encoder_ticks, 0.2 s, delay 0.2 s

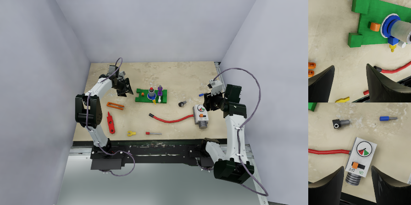R joints -12 52 57 -52 -22 -25, 239 -307 215, 68 24 -70, 34 -94 1, 45. L joints -7 105 79 -41 20 -19, 381 184 102, 31 -39 -87, 5 -91 42, 53. Camera -163 8 966, 48 0 -88, -1 -100 -1
1911,2645,2691,1451,1795,1769,45,1963,3243,2944,1586,2277,1837,53

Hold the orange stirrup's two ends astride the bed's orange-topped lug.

1911,2645,2691,1451,1795,1769,45,2044,3243,2955,1488,2230,1677,53
